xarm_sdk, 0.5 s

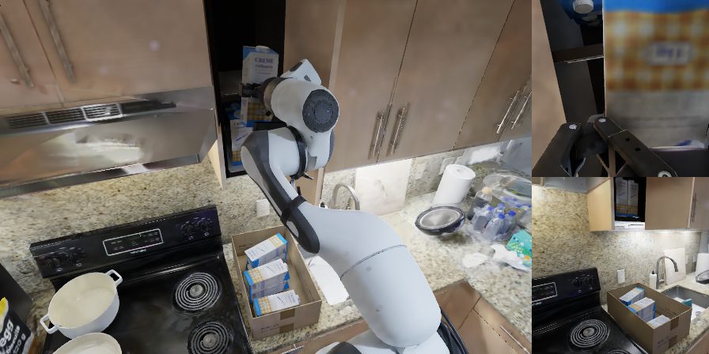R 525 34 940, 97 14 -19, -11 98 15, 67. Camera -253 157 1198, 81 -15 -57, -18 -98 -1
arm.set_servo_cartesian([524.6, 33.6, 939.5, 141.7, 76.1, 149.1])
arm.set_gripper_position(663)

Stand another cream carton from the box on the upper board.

arm.set_servo_cartesian([575.7, 57.7, 1031.3, -5.6, 87.2, 5.8])
arm.set_gripper_position(275)
